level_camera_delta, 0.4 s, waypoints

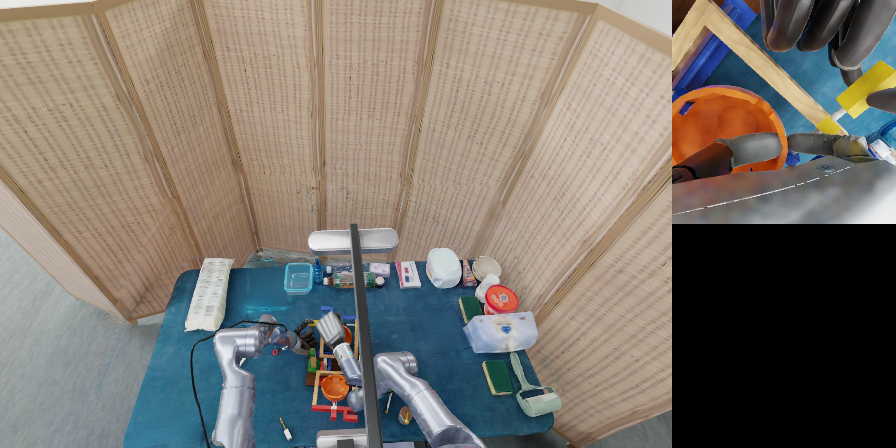R -12 1162 590, 1 92 38, -66 -28 70, 2, tips -8 104 106, -23 119 131, -28 81 85, -45 83 78, -63 85 73. L -79 1160 611, 47 7 88, -1 100 -8, 14, tips -6 95 114, 14 114 144, 16 84 79, 34 90 74, 51 88 66. Camera 1247, 0 72 69, 100 0 0

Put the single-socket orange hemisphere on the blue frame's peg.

R496500500500500500498t500500501i500500500 L504499500500500500486t500500501i500499500
